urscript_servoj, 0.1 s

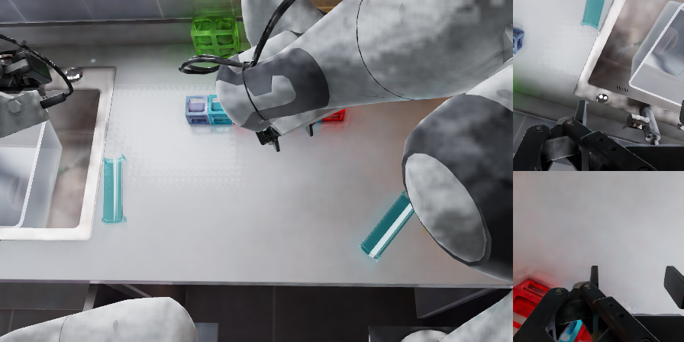R joints 18 12 11 -134 -3 135 3, 398 0 84, -19 -9 -98, -46 89 1, 64. L joints 16 -44 10 -158 8 132 -4, 349 402 314, 27 11 -96, -39 92 0, 88. Camera -2 2 912, 37 7 -92, 2 -100 -7
servoj([0.3066, 0.2171, 0.1995, -2.3409, -0.0597, 2.3483, 0.0593]) # right
rq_move(68) # right
servoj([0.2728, -0.7671, 0.1782, -2.7623, 0.1370, 2.3045, -0.0709]) # left
rq_move(0) # left

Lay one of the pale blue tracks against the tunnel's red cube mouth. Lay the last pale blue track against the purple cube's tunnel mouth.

servoj([0.2697, 0.1346, 0.1642, -2.4419, 0.0229, 2.3174, 0.1519]) # right
